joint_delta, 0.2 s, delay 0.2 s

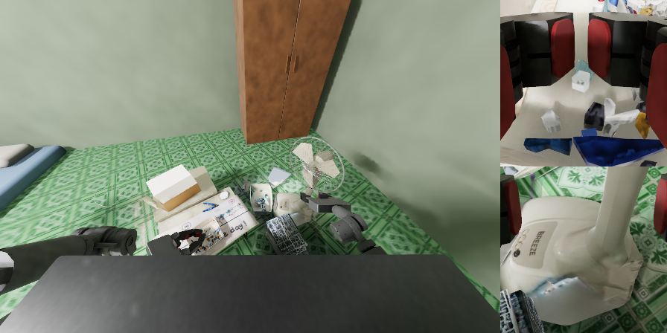R joints 102 -91 74 76 -16 -43 -155, 693 -421 154, 73 -2 -68, -1 -100 2, 106. L joints -120 -80 94 50 45 -78 6, 470 319 46, 59 -59 -55, -71 -70 0, 18. Torso joints 309. Base. Camera 134 -1 995, 71 1 -70, 0 -100 -1

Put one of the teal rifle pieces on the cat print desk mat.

L540499498426501522474511
